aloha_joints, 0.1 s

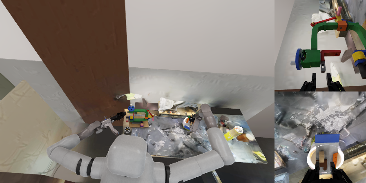R joints 125 67 -137 -69 -17 -62 54, 452 -524 175, 15 -4 -99, 49 87 4, 24. L joints -38 66 68 -103 33 -15 21, 465 100 211, 57 -82 -2, -1 1 -100, 23. Camera -102 -39 1193, 65 4 -76, 8 -100 2
[-0.671, 1.148, 1.193, -1.806, 0.580, -0.261, 0.366, 0.32, 2.183, 1.167, -2.397, -1.203, -0.299, -1.077, 0.945, 0.34]

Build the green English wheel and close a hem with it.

[-0.671, 1.148, 1.193, -1.806, 0.580, -0.261, 0.366, 0.31, 2.179, 1.166, -2.396, -1.200, -0.335, -1.093, 0.936, 0.35]
